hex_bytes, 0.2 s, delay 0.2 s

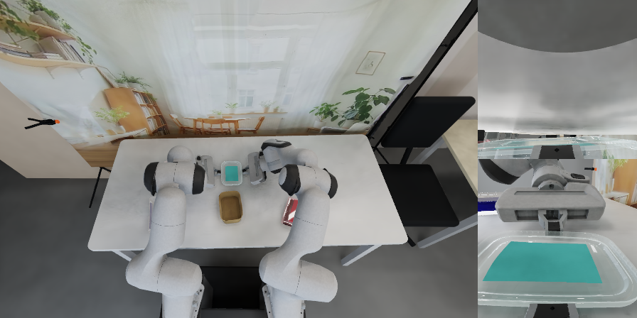R 20 1235 759, -91 41 -7, -6 4 100, 0. L -129 1228 747, 90 42 12, -15 4 99, 0. Camera 1255, -1 82 57, 100 1 0

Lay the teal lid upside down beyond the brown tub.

8967DB6FF80883D807FFF74D7E471A8067D77FCFFF
